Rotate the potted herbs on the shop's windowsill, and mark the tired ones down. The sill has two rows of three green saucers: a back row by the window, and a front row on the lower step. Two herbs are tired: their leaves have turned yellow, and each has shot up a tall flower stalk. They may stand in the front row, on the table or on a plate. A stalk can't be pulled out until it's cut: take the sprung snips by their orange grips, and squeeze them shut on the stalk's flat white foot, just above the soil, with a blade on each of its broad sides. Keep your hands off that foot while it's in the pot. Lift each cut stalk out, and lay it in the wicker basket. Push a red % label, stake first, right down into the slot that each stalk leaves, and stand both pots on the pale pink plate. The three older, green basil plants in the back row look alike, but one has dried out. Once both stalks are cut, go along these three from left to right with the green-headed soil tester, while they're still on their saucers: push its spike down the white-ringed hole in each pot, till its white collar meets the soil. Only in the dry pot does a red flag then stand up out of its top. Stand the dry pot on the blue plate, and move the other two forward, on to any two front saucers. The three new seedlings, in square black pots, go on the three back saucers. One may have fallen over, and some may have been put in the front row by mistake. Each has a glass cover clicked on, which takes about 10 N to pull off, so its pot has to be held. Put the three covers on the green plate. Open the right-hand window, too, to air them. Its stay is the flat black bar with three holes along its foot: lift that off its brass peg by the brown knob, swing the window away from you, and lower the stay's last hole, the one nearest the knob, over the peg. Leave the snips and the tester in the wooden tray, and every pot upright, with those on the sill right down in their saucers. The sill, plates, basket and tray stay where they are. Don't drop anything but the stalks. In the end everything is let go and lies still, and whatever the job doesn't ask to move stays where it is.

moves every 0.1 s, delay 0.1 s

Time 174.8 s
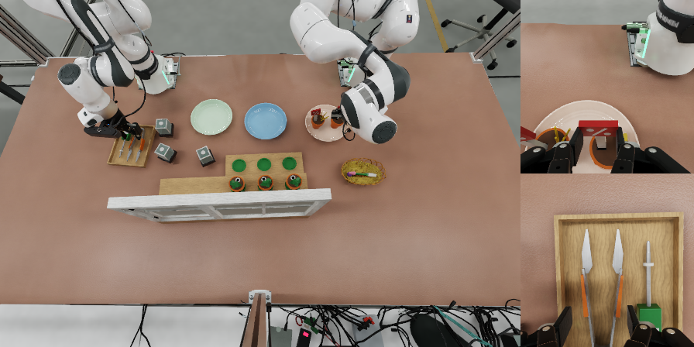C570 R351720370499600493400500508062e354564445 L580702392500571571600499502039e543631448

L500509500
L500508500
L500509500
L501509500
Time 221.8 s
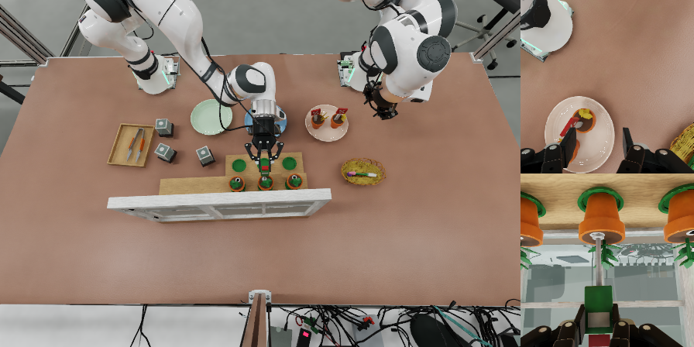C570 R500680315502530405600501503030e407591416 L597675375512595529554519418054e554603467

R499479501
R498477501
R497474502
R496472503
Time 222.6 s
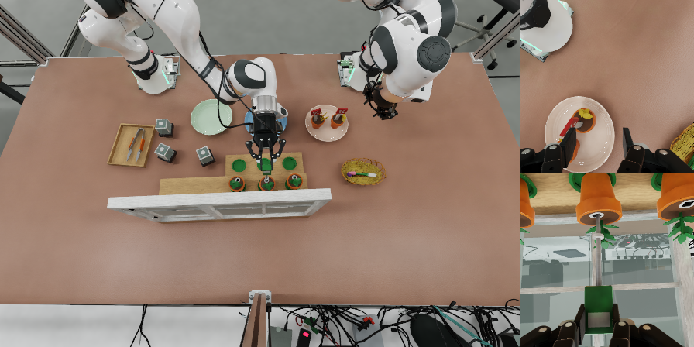C570 R501672313504528404600498503030e405589417 L597676375512595529554519418054e554603467

R442490507504500503490
R444491509503500502490
R451491510
R460489511
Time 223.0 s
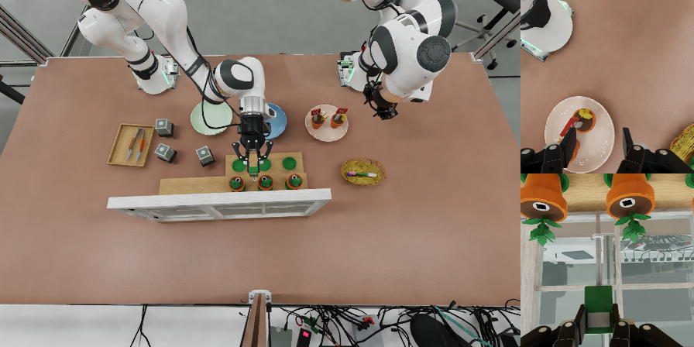C570 R489671311502531405600500502030e400584418 L597676375512595529554519418054e554603467

R466489510
R471489509
R474489508
R477488508
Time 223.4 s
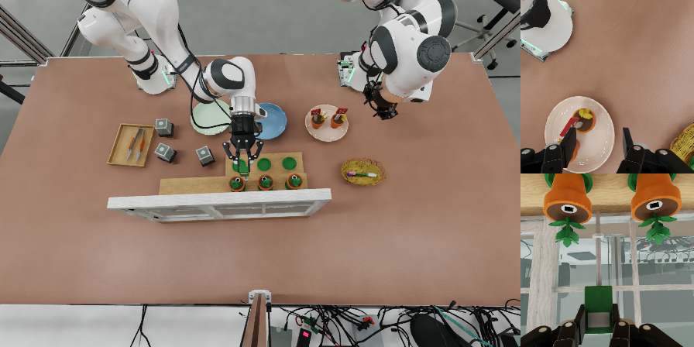C570 R482672312502532405600500502030e396581420 L597675375512595529554519418054e554603467

R478488508
R478488508
R478488507
R480488507
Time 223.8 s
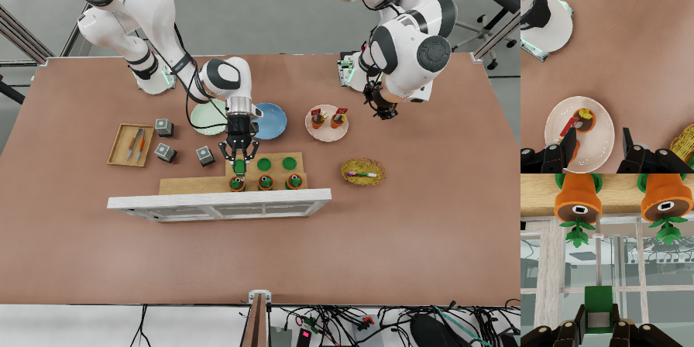C570 R479672312502531405600500502030e395580421 L597675375512595529554519418054e554603467

R483488507
R486488508
R488488508
R488488508
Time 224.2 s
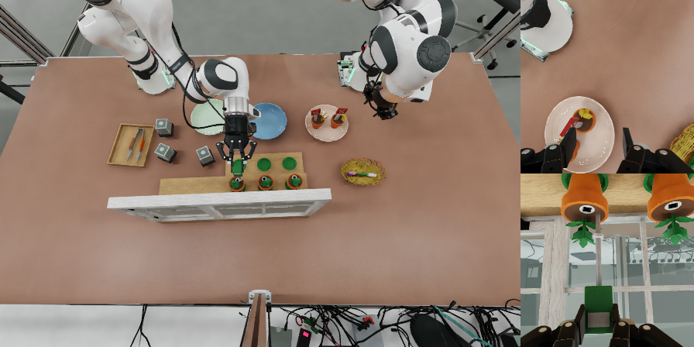C570 R477672312502532405600500503030e393579422 L597675375512595529554519418054e554603467

R489488507
R492489505
R496492504
R500496502
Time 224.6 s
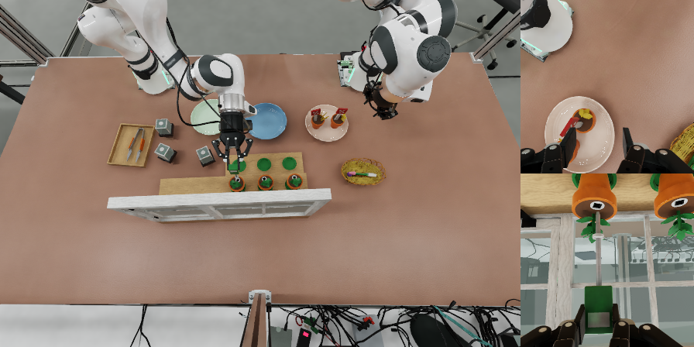C570 R474669313503532405600500503030e391576424 L597675375512595529554519418054e554603467

R503500501
R503502499
R503503497
R502503497
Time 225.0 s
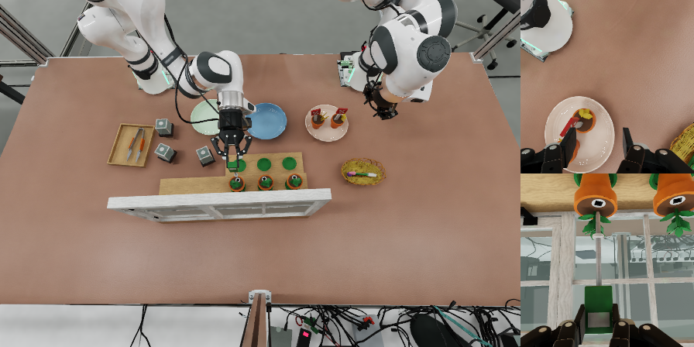C570 R473668314504532405600500504030e390575425 L597675375512595529554519418054e554603467

R502503497
R502503497
R503503497
R503502497
R503501497
R503500497
R503499497
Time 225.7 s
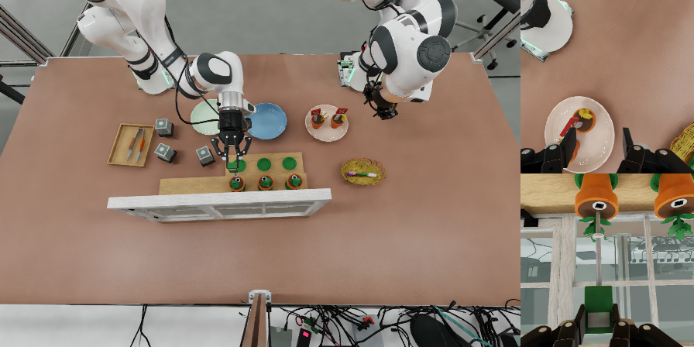C570 R473669314504532405600500504030e390576424 L597675375512595529554519418054e554603467

R502499498
hold
hold
hold
